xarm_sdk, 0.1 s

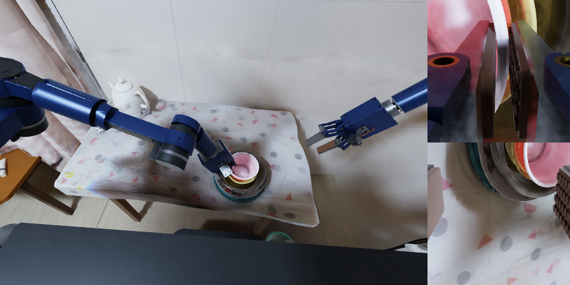R 381 -275 228, 0 58 -82, 1 82 58, 49. L 363 -28 82, 20 -35 -91, -45 79 -41, 6. Base. Head 4 51. Camera 21 6 671, 62 5 -78, 7 -100 0
right.set_servo_cartesian([381.4, -274.9, 228.2, 144.7, -0.2, 179.7])
right.set_gripper_position(551)
left.set_servo_cartesian([363.0, -28.2, 81.9, -156.1, 0.3, -150.3])
left.set_gripper_position(64)
base.move(0.0, 0.0, 0.0)
head.move(4.0, 51.0)

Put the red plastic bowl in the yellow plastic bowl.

right.set_servo_cartesian([381.2, -275.0, 228.2, 144.8, -0.2, 179.7])
right.set_gripper_position(566)
left.set_servo_cartesian([363.2, -29.2, 81.2, -156.2, 0.1, -150.2])
left.set_gripper_position(203)
head.move(3.9, 50.8)
